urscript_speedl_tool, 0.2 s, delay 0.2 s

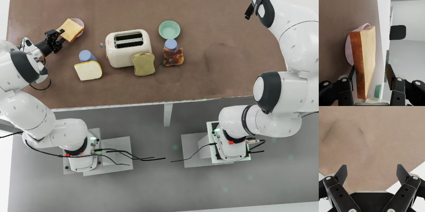R 411 877 689, -1 100 1, 65 0 76, 88. L -534 1074 709, 57 26 78, 15 -97 22, 52. Camera 1145, -1 96 27, 100 1 0

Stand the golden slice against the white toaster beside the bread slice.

speedl(in_tool([0.000, 0.000, 0.000, 0.00, 0.00, 0.00]), a=5) # right
rq_move(1) # right
speedl(in_tool([0.000, 0.000, 0.000, -0.02, 0.00, 0.00]), a=5) # left
rq_move(116) # left
